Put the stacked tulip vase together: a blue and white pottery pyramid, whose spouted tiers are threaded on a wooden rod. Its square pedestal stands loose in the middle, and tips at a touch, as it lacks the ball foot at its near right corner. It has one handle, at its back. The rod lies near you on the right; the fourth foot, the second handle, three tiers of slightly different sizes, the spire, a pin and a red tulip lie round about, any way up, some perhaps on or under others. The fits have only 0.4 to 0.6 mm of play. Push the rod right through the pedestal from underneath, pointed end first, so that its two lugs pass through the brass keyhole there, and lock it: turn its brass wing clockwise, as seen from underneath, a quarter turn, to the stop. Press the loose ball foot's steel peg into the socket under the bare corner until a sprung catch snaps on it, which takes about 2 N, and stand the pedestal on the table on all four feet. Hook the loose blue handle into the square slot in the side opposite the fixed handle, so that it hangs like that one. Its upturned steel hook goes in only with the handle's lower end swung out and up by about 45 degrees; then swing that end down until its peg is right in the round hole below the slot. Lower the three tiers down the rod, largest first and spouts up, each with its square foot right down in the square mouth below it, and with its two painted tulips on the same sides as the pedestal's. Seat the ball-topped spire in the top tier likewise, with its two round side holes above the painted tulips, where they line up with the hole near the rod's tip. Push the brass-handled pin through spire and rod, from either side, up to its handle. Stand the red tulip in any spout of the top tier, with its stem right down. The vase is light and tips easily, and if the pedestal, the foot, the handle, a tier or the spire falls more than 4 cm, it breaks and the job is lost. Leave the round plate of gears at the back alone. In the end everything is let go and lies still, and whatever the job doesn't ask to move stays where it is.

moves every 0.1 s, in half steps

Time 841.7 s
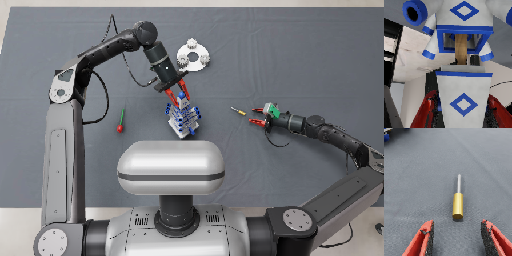C573 R563781351417543536540500592039 L497725341544569442579501562034

hold
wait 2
L500506500
L502512500502500500490
L500514500
L500512498
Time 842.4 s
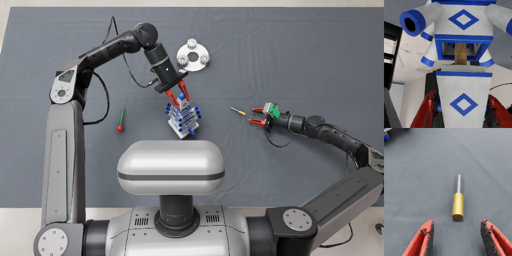C573 R563781351417543536540500592039 L497727341544569443579501562034

L502512500
L502512500
L502510500
L502508498
L502506498
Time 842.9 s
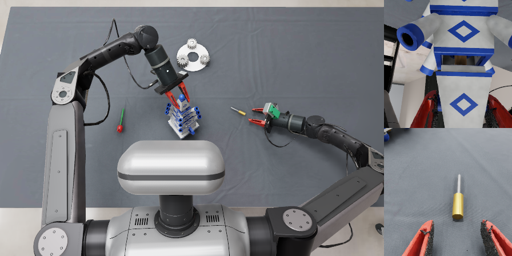C573 R563781351417543536540500592039 L497730341544569443579501562034

L502506498
L502506500
L502506500
L502506498
L502504498
